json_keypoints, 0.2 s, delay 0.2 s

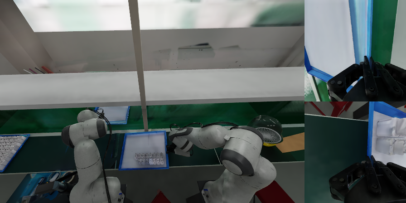R 292 -66 63, -12 50 -86, 3 86 50, 6. L 622 631 56, 38 -1 -92, -92 6 -38, 7. Camera -100 75 1142, 69 -2 -72, -3 -100 -1
{"right": {"points": [306.3, -126.4, 166.1, 291.2, -77.5, 56.8, 291.9, -54.7, 70.1]}, "left": {"points": [575.7, 631.9, 166.6, 609.1, 632.0, 50.6, 634.2, 630.5, 61.0]}}

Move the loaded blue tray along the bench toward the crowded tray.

{"right": {"points": [307.3, -74.2, 156.2, 292.6, -24.3, 47.6, 293.1, -6.9, 57.4]}, "left": {"points": [564.9, 564.7, 175.7, 598.3, 567.1, 60.0, 617.2, 565.8, 67.2]}}
